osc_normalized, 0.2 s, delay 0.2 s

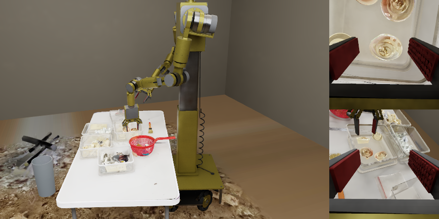R 350 -82 210, 46 70 -55, 89 -32 34, 67. L 396 138 66, 2 -31 -95, -97 -23 6, 68. Base. Camera 248 1982 884, -4 -94 -34, -100 4 0

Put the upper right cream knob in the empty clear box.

[0.000, 0.000, 0.000, 0.000, 0.000, 0.000, -0.67, -0.010, 0.094, 0.246, 0.000, 0.000, 0.000, -0.66, 0.000, 0.000, 0.000]
